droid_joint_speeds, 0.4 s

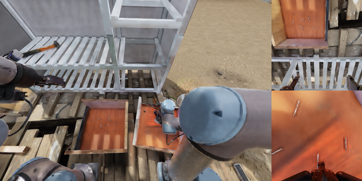R joints 84 -70 145 -170 -90 37, 381 -218 71, 9 -2 -100, 67 74 4, 0. L joints 71 -126 112 -103 -81 -16, 378 367 553, 47 0 -88, 0 100 0, 87. Camera 86 3 897, 59 -2 -81, -2 -100 1

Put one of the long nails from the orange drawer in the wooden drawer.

[-0.03, 0.14, 0.01, -0.15, 0.00, -0.03, 0.83, 0.00, 0.00, 0.00, 0.00, 0.00, 0.00, 0.00]
